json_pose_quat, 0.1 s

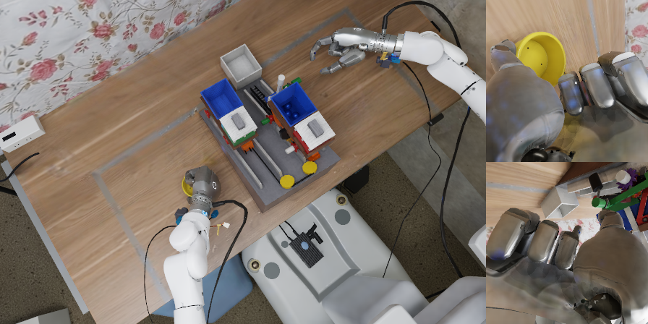R 591 -223 182, 4 74 -67, -100 5 0, 35, tips -63 -139 237, -60 -183 237, -29 -143 139, -8 -143 134, 11 -149 126. L 541 263 41, 61 37 -70, 54 -84 2, 75, tips -74 126 221, -77 218 222, -33 153 124, -12 156 120, 8 161 112. Camera 275 271 1205, 20 -14 -97, -58 -81 0
{"right": {"position": [0.591, -0.223, 0.182], "rotation": [0.294, -0.629, 0.663, 0.279], "gripper": 0.035, "thumb": [-0.063, -0.139, 0.237], "index": [-0.060, -0.183, 0.237], "middle": [-0.029, -0.143, 0.139], "ring": [-0.008, -0.143, 0.134], "little": [0.011, -0.149, 0.126]}, "left": {"position": [0.541, 0.263, 0.041], "rotation": [0.099, -0.884, -0.262, -0.375], "gripper": 0.075, "thumb": [-0.074, 0.126, 0.221], "index": [-0.077, 0.218, 0.222], "middle": [-0.033, 0.153, 0.124], "ring": [-0.012, 0.156, 0.120], "little": [0.008, 0.161, 0.112]}}

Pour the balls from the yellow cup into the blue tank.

{"right": {"position": [0.591, -0.208, 0.177], "rotation": [0.289, -0.630, 0.669, 0.269], "gripper": 0.037, "index": [-0.059, -0.182, 0.237]}, "left": {"gripper": 0.033}}
